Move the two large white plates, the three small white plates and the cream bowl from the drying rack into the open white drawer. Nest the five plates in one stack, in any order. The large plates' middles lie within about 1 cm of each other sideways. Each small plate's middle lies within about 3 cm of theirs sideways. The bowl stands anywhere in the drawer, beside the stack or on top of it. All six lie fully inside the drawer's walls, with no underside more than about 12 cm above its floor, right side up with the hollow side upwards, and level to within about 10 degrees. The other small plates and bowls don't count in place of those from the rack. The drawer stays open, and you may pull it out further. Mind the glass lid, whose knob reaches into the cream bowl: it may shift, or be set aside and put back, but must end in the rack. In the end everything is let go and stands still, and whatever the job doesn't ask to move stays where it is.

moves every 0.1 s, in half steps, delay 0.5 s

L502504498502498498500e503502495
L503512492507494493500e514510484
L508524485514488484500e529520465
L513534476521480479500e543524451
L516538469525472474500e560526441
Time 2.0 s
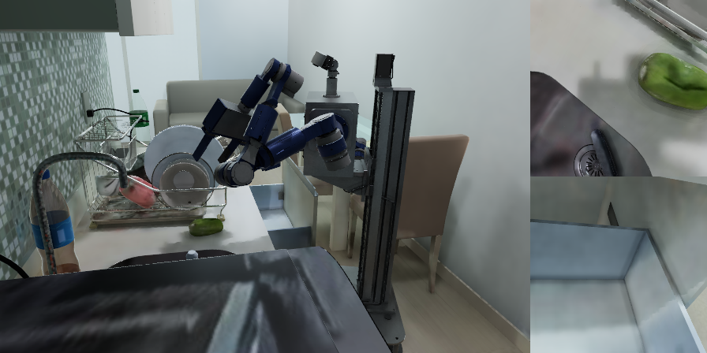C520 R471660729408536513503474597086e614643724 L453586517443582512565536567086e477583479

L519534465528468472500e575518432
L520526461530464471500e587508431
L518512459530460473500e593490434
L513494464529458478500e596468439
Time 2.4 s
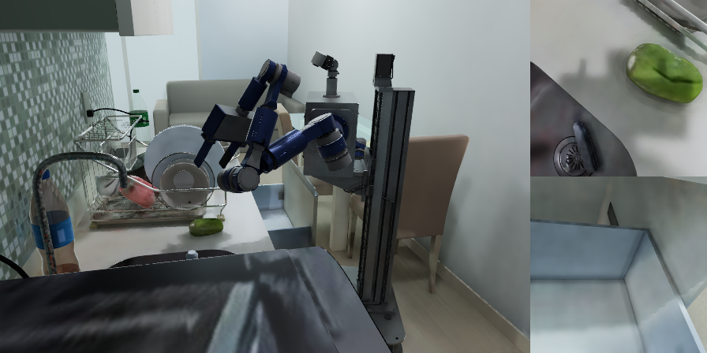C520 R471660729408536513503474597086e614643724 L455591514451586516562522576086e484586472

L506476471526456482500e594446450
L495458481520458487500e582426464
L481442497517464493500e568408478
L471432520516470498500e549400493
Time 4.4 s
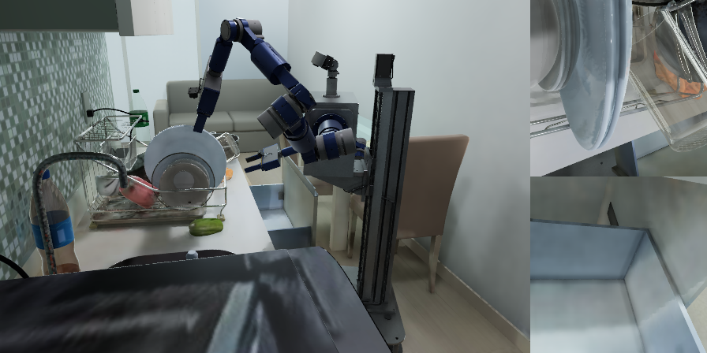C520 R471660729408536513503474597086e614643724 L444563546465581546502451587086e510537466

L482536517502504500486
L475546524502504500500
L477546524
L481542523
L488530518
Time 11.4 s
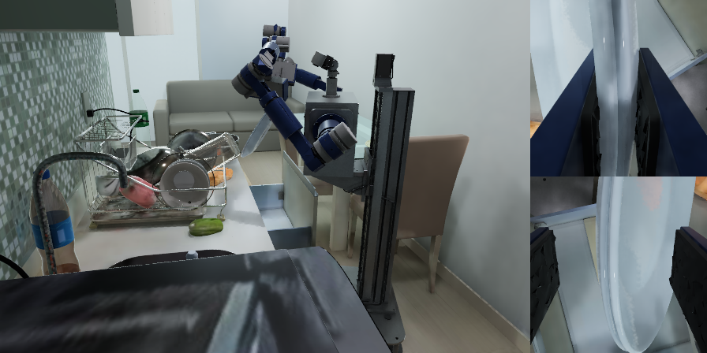C520 R503576671486592465401487505047e515545756 L499583651506593537591510460009e489526553

hold
hold
hold
R500500500500500500460
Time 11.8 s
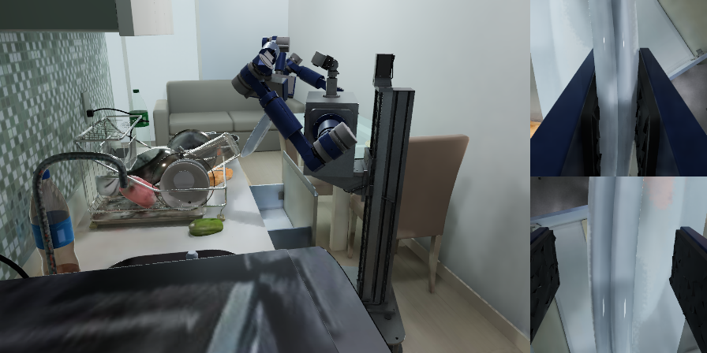C520 R503585670486592464401487506047e522543761 L499583651506593537591510460009e489526553

R500500500500500500460
R500500500500500500478
R498500500500502500492
R500500500500502500492
R500500500500502500492
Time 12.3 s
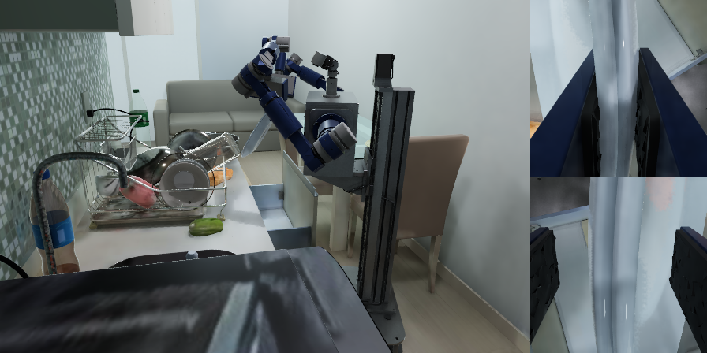C520 R503585670486592464401487506022e522543761 L499583651506593537591510460009e489526553

hold
hold
hold
hold
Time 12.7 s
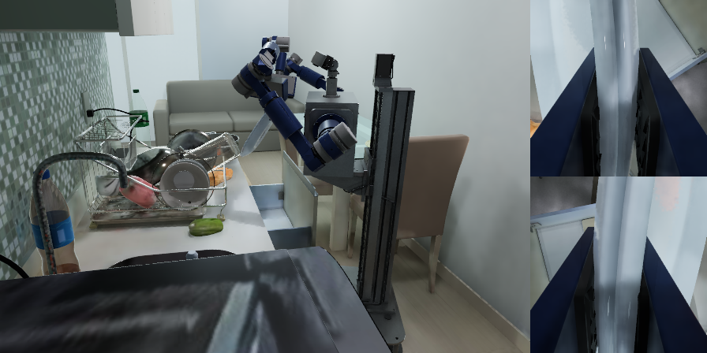C520 R503585670486592464401486504008e522543761 L499583651505593537590511458009e489526553

L500500500500500500525
L500500500500500500525
L500502500500504502512
R499496496
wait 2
L499490492
L498476486
R505502507502504500492 L490464473500494500500
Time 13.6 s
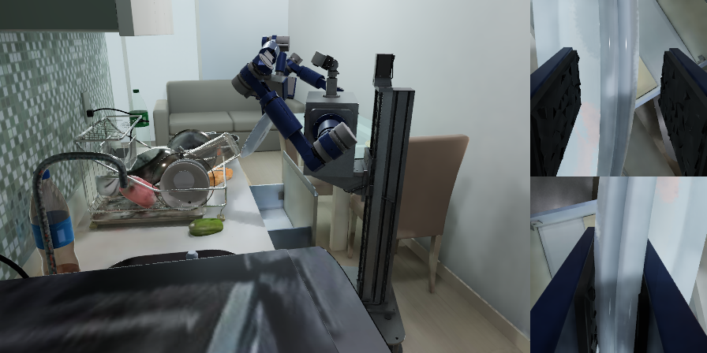C520 R503586671486593465401488506008e522543761 L499581652505592539592511461033e489525553

R508506515506508497492 L484458460500486498500
R517512530511518494492 L472462444500474498500
R523516543517528493492 L460470431500464498500
R527520557523534493492 L452482424499458496500
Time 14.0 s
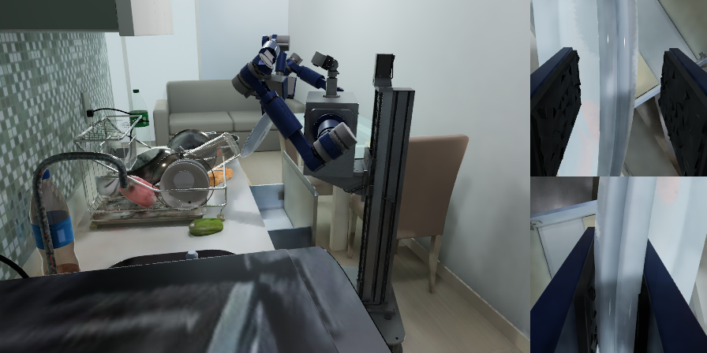C520 R503586670486593465401487506008e522543761 L498579650505592538591512460033e489524551

R530524564525538492492 L450490420499454496500
R528530569525540492492 L448492421500454498500
R524534567525540492492 L448492421499452496500
R514550565523538495492 L448494421499452496500
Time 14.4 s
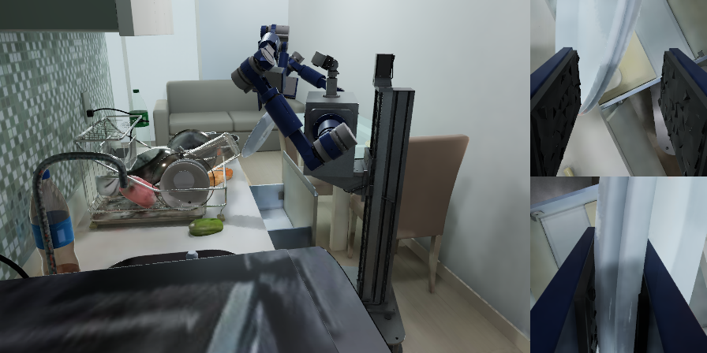C520 R507588677485596475402490519008e525540761 L492571639499592539597510479033e490520541

R505564560520536499492 L448494421499454496500
R494584555517536504492 L450494422499454496500
R487602552513534508492 L450494420499452496500
R483610549514534510492 L450496420499452496500
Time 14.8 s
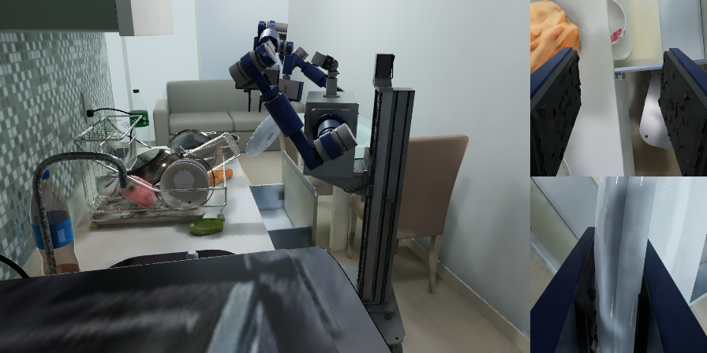C520 R513595691487599498412490547008e528536761 L481569622488593536598506517033e492517527

R481612547514532510492 L450498420497452496500
R480614541516528512492 L454504420497452496500
R479614533518528512492 L456508422499454496500
R479618521522522511492 L458514421499454496500
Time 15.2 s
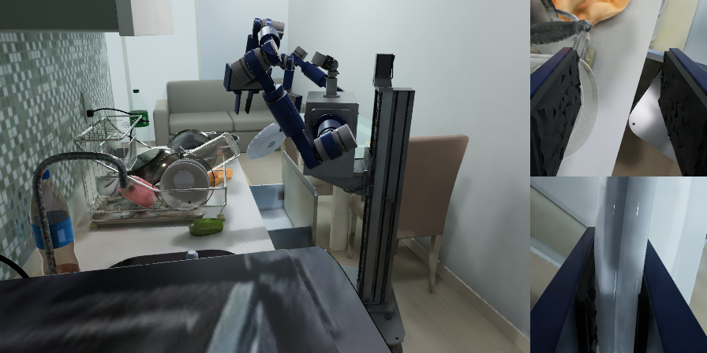C520 R512613702486598514428480567008e527537761 L470568605480593530585502552033e495515515

R480620515526518512492 L460520419499452496500
R479620509528518512492 L460526423499454496500
R479620507528516512493 L457528425499454496500
R481620507528514512492 L450542435497456496500
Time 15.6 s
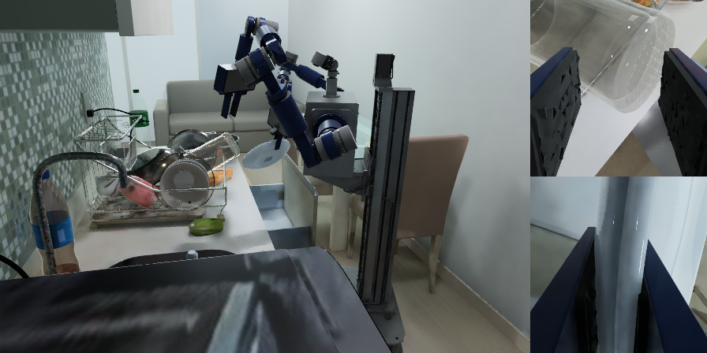C520 R507638711482594528449467579008e516546755 L460569588473594520560500580033e498515507

R481620507526514510493 L445558445497460496500
R487620506524512509492 L448566461499470496500
R493620505524508509492 L450566475499476496500
R498620502521504507492 L463548485500484498500
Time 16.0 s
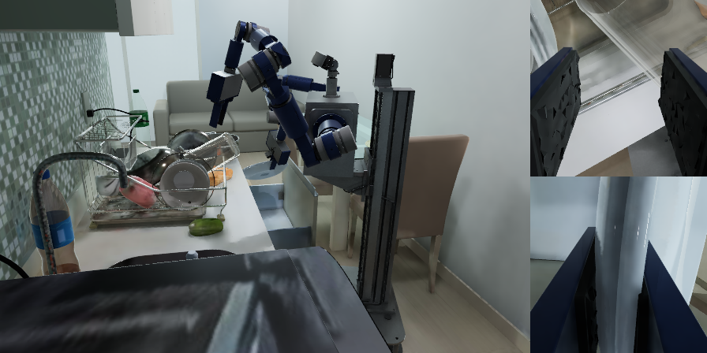C520 R502664712479585548465448578008e497564734 L450574571471595509526499596033e498517501

R500620500521504507492 L478530489500492498500
R502618500519504505492 L491514495
R504614499517502506492 L498504498
R504594499515502504492
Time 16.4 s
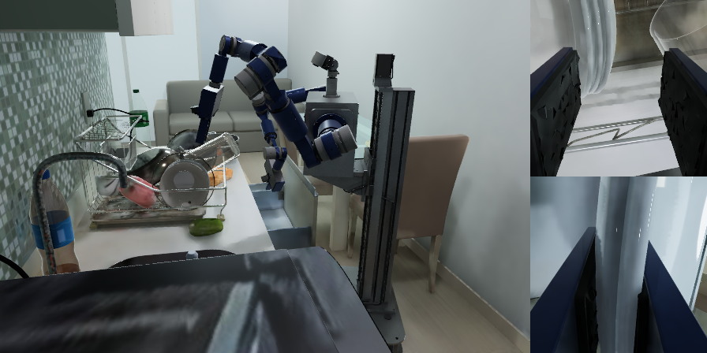C520 R498692713479574564477433570008e492591716 L439587562472596501500499600033e495519500

R502576502513502504492
R500550502508502503492
R502532502506500501492
R501522504
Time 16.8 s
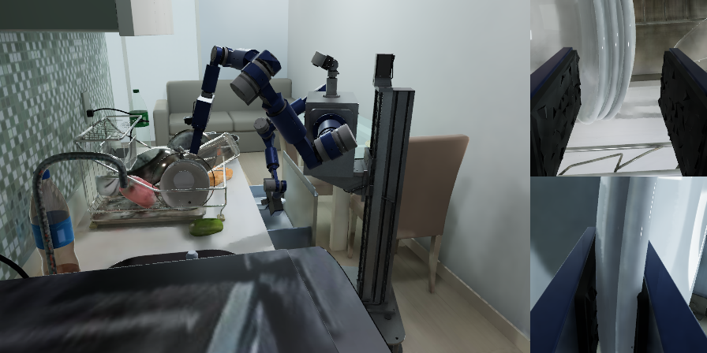C520 R498718713477563574482423561008e500615703 L436591560473596500496499600033e493521500

R501516504
R501508504
R501502504
hold
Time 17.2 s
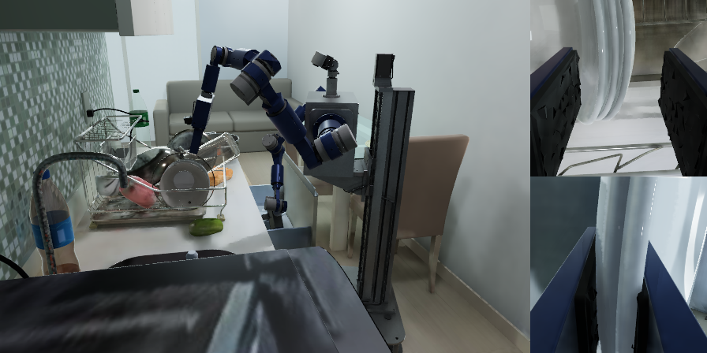C520 R498731713477559578483419556008e509628695 L436591560473596500496499600033e493521500

R500498502
R500496502
R501496504
R499496504
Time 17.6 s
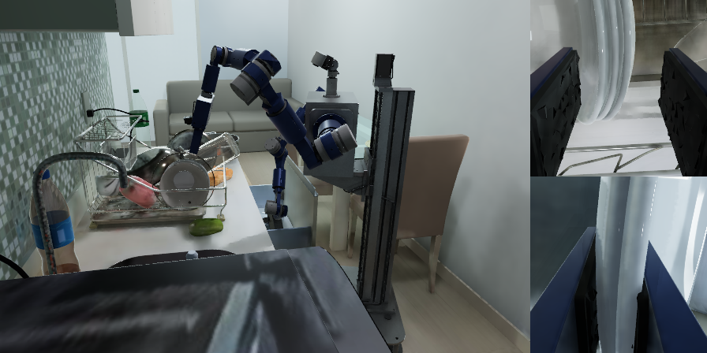C520 R498734713477558578483419556008e511631694 L436591560473596500496499600033e493521500

R498496502
R500496502
R501496504
R501496504502502502540 L498510498502500502500
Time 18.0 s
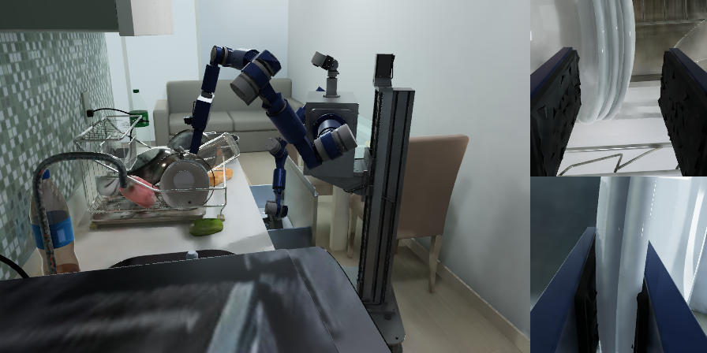C520 R498734713477558578483419556008e512631694 L436591560473596500496499600033e493522500

R501496504502502502540 L493522497504502501500
R500498502502500502540 L490538497506504501500
R500500502502500500528 L486552498506504501500
R500498502500500500515 L486550498
L486546500
L490532501
L494520501
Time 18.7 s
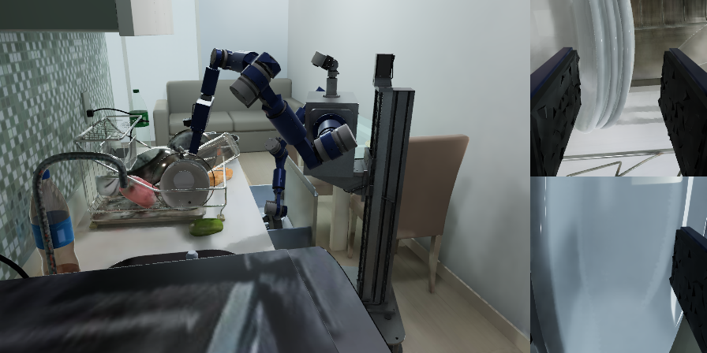C520 R498733714477557579484418554060e512631693 L434596560472596503498496600033e491524498

L498510500500500500467
L500502500500500500467
L500500502502500500485
L500500502502500500485
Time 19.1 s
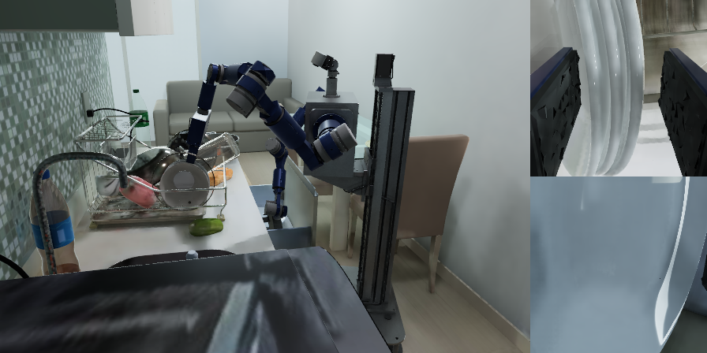C520 R498733713477557579484418555075e512631693 L432605560472596505499495600033e489528495

L498500500500500500485
hold
hold
hold
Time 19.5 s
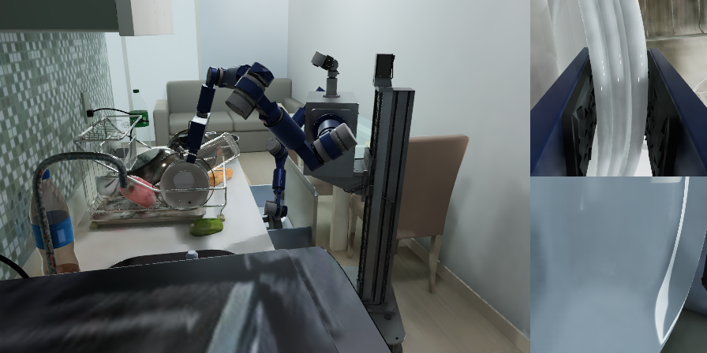C520 R498733713477557579484418555075e512631693 L431606560471596504498495600017e488528495

hold
R503496493 L501494504
R504490485 L501490506
R506478473 L499478510
R511466462498500498500 L500466514
R511442464487498496500 L499454520
R508420471481498495500 L498446525
R500398488472496490500 L497442533
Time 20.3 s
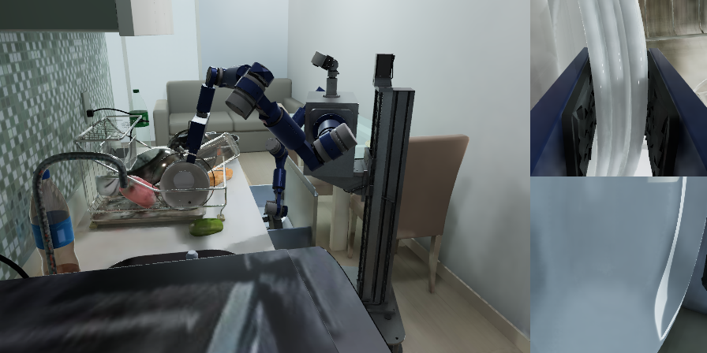C520 R498732713477556579484417554075e510629693 L431606560472596504498495600017e488528496

R496382503464496489500 L497440537
R491372509464494489500 L500438538
R492372513466490487500 L504438538
R490372514472486488500 L511434537500502502490
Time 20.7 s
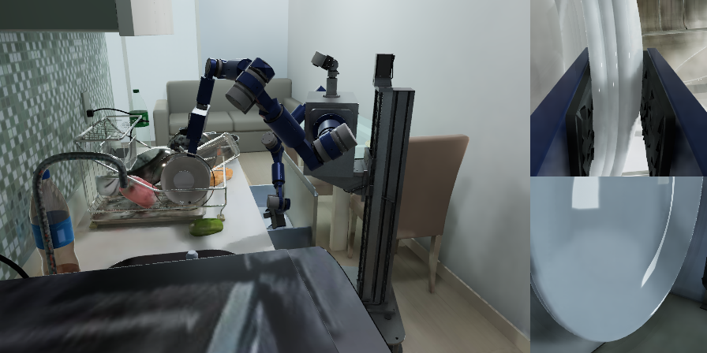C520 R500720705477563574482422560076e503618698 L432597563473596503498496600015e489525501

R490372514476482487500 L519430536500504502490
R490372514478480487500 L533432534500514502490
R490372516478480489500 L545438532501524504490
R490372514478480489500 L550450527503534506490
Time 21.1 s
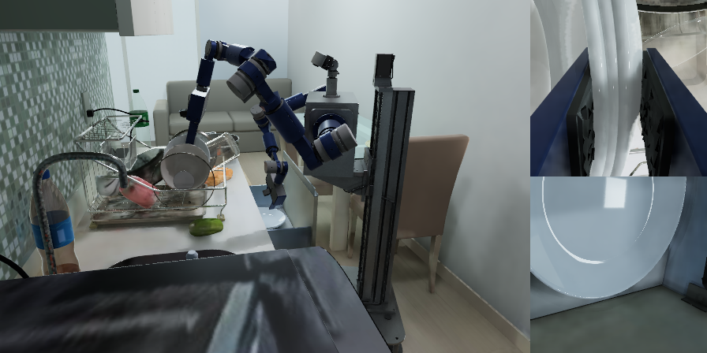C520 R500693706481582553471443577076e493591719 L431584572473596505498495600015e491520509

R488370516480480489500 L554460524503542508490
R490372514480480489500 L558464524503546508490
R492372513478480489500 L558464526505548507490
R493376509478478491500 L558466526505546507490
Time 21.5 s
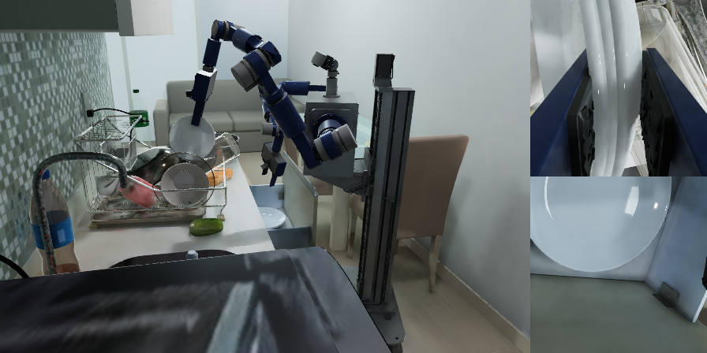C520 R498665709483592536453461579076e501563743 L438569579472596508509495599015e494516514

R492380503477478493500 L560466524503546510490
R496396486476472500495 L560466524503548510490
R498408474476466503495 L558466526505548507490
R503420463475462508493 L555474532505548507490
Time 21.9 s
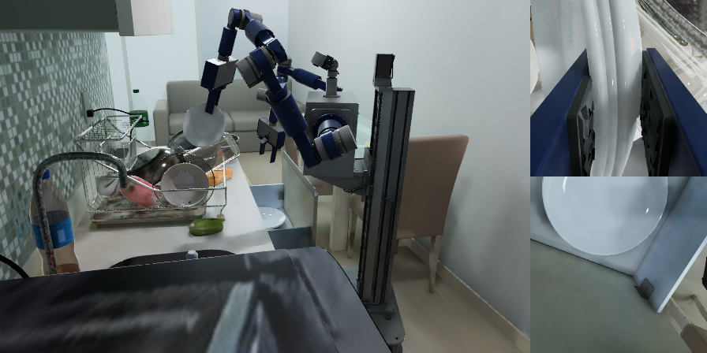C520 R497637712488598519435478573076e522547763 L451561585472594521543493590015e498514509

R503428453473460512494 L554480537503548508490
R503430451473458512492 L550494549503548508490
R503430451473458512494 L545506560505548507490
R503430451473460512493 L540516569505548507490
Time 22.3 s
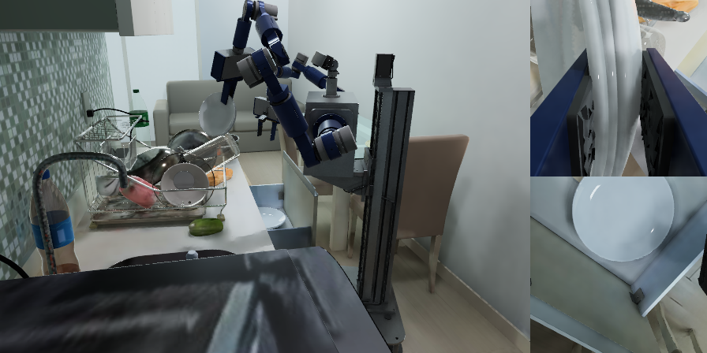C520 R496614710489599499419491559071e537545772 L464554590476591533574495568014e498515505

R505430451473460512494 L539524573503548508490
R506434445475462510493 L539528575503548508490
R505436439477464509495 L537528575503548508490
R505448435485474508500 L536536578503544506490
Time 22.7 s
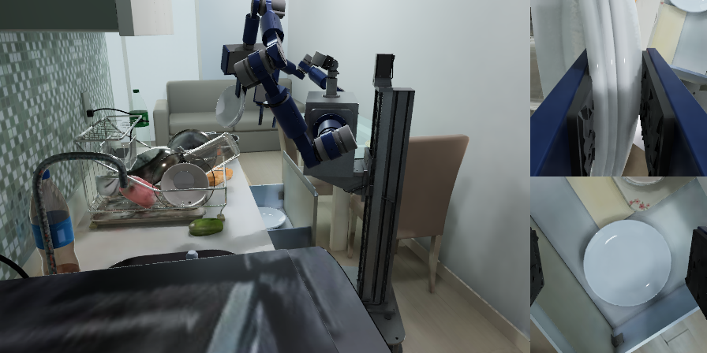C520 R497598700484596475405492531060e543547776 L475552600485589544593498536014e495517506

R506460432490484503500 L534544580503540506490
R506476447494492503500 L530560580503536506490
R503488463 L526572583503532504490
R501494482 L527582585503528504490
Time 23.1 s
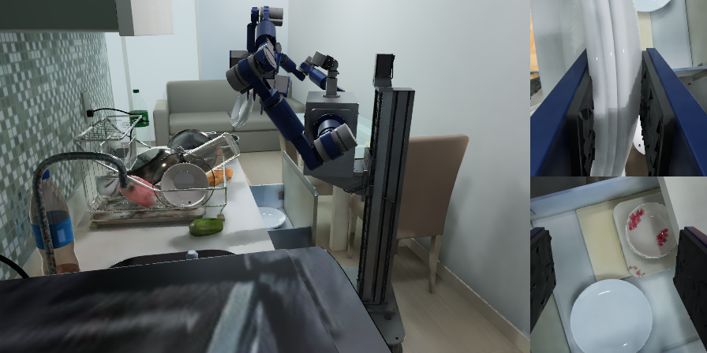C520 R498584688487588453401488504049e542547776 L484558616498587549600504498014e489521515

R501498494 L525586585503526504490
L521576574501522504490
L517566564500518502490
L513546545502514502490
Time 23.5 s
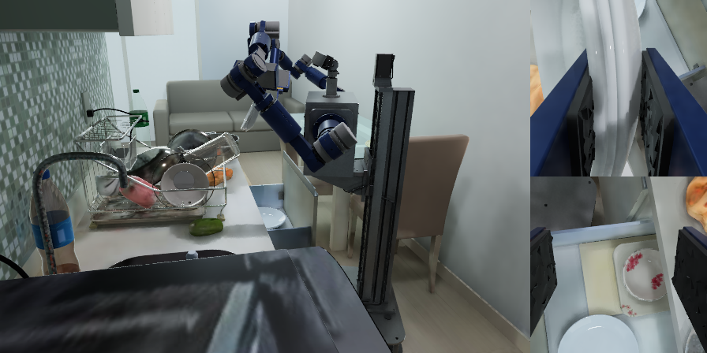C520 R499578677489585449401486498049e537545772 L490570634508586550595508471014e483526528

L508528527502508502490
L504510514
L501502504
hold
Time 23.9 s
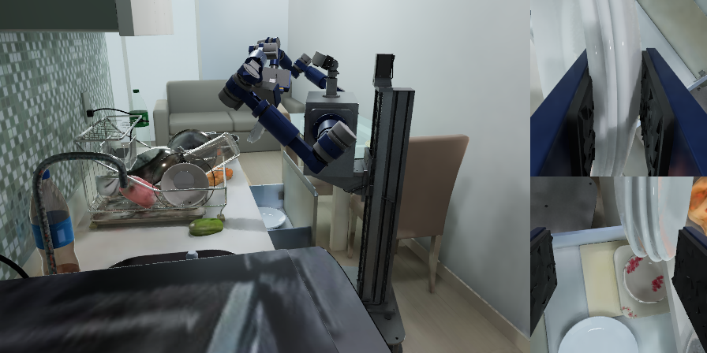C520 R499578676489585449401486498049e536544771 L495587650514586549589511455014e479533541

hold
hold
hold
hold
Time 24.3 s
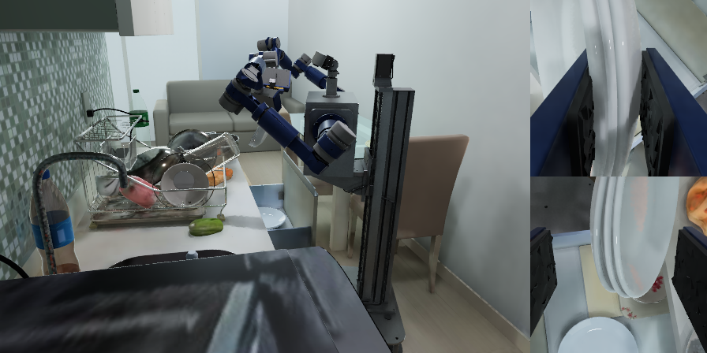C520 R499578676489585449401486498049e535545771 L496591653516586549587512452014e478536545

hold
R493534483502502500500e481514497
R492590449502506500500e452538491
R499596441498506502500e450544491
R504546471e477524497
R503508493
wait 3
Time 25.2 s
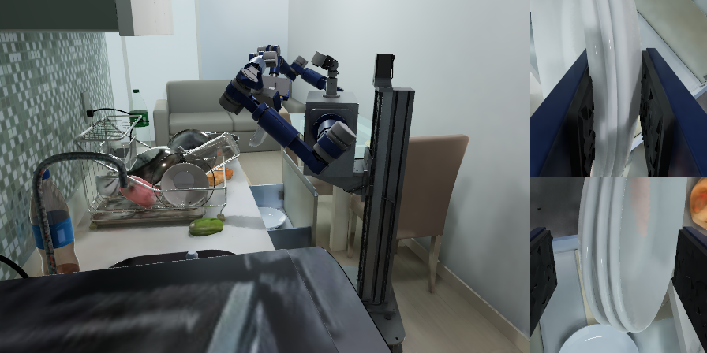C520 R499592667487585449401485501049e530549770 L496591654516585549587512452014e478536545

R500500500500500500460
R500500500500500500460
R500500500500500500475
R500500500500500498484
R500500500500500498484
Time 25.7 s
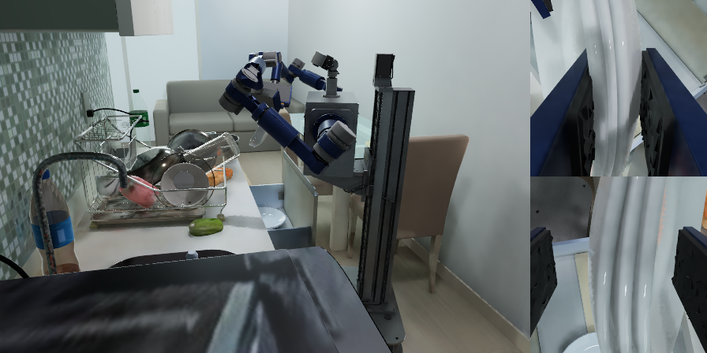C520 R499593667486585449401485501049e528551770 L496591654516585550587512452014e478536545

R500500502500500500484
hold
hold
hold
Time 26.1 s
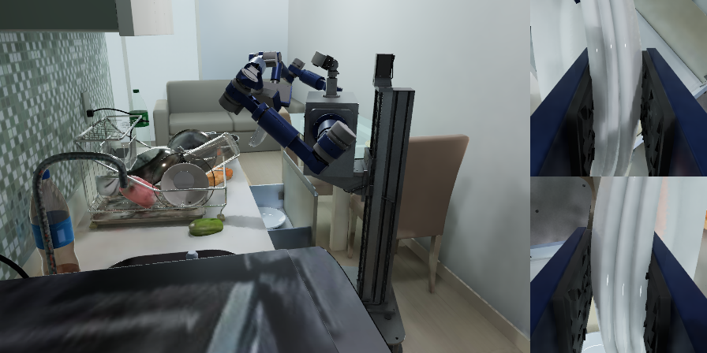C520 R499593667487585449401485501016e528551770 L496591654516585550587512452015e478536545

hold
L500500500500500500525
L500500500500500500525
L500500500500500500513
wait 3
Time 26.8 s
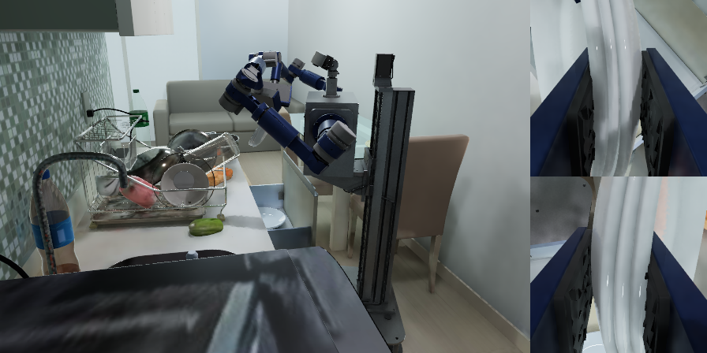C520 R499593667487585449401485501015e528551770 L496590654516585550587512452025e478536545

L497488492
L496476484
R501504510504504499490 L485464464496494499500
R503508520508510497490 L476454447492488497500
R506516540515520494490 L463454427485478494500
R511522559521526491490 L454458410479468493500
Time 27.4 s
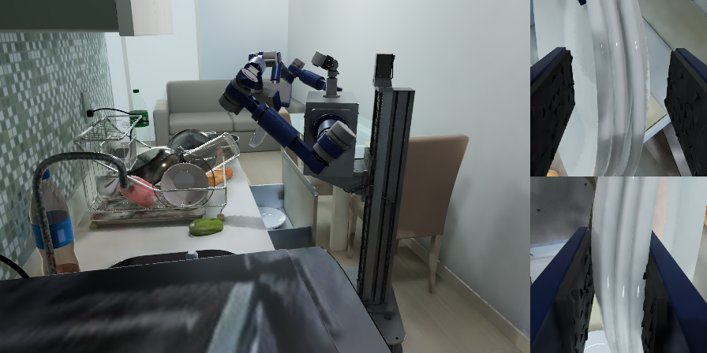C520 R499593667487585449401485501015e528551770 L495589653515585550587513452038e478535544

R513528575525532490490 L447466401476462491500
R512534583529538490490 L444474397474460490500
R511536587530538487490 L444474397472460490500
R509536588530538487490 L444474397473460492500
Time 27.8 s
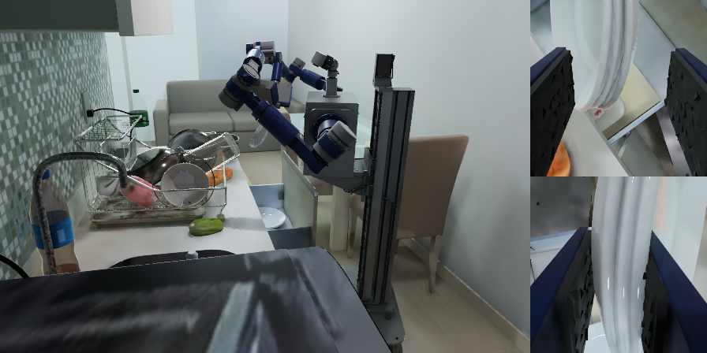C520 R500595672485589456401488509015e530549770 L490580642513588546591507460038e480531539

R506544584529538490490 L444476397473460492500
R504550580529538490490 L446476397474460490500
R498566571525538494490 L446488397474460490500
R495582561522536501490 L446500397472460490500
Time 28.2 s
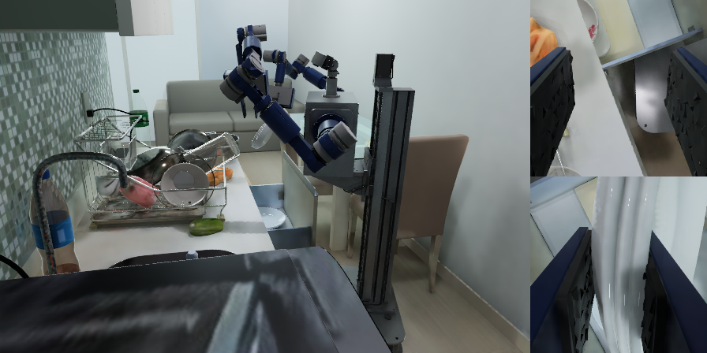C520 R503602690485597480406492534015e533545771 L478574620508595530599495489038e483525532

R491602550519534507490 L448516396472460490500
R488616540516534512490 L451530398472458490500
R485622535516532512490 L453546402475460492500
R485622535516530512490 L456556405475462492500
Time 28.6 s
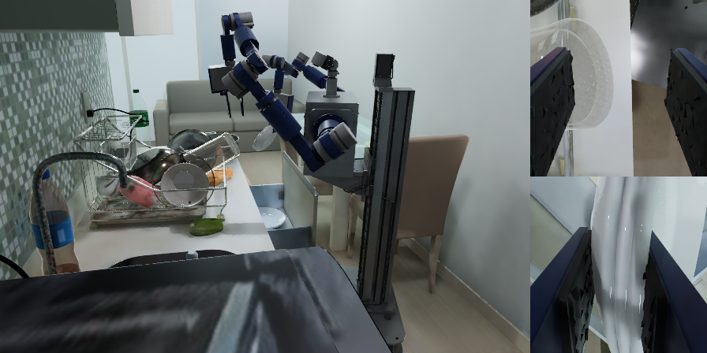C520 R503613707488599504420488559015e533545770 L466570597509599512597489521038e485523530

R488624528518528512490 L463572416478468491500
R489624522522524513490 L471586427481472493500
R492626513526518512490 L480586444485478494500
R491628509528518512490 L488582459489484496500
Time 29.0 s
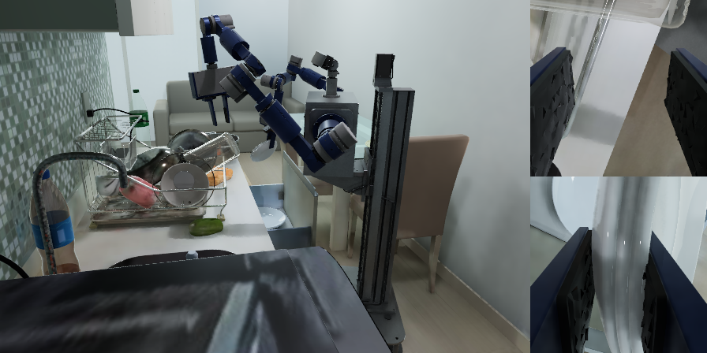C520 R500637716484597521440474576015e525550767 L455576575514599495585490553038e482526527

R493628507528516512490 L494558475493490497500
R493628507528514510490 L496536484498496498500
R495626505528512510490 L497516492
R498626502528510510490 L500504498
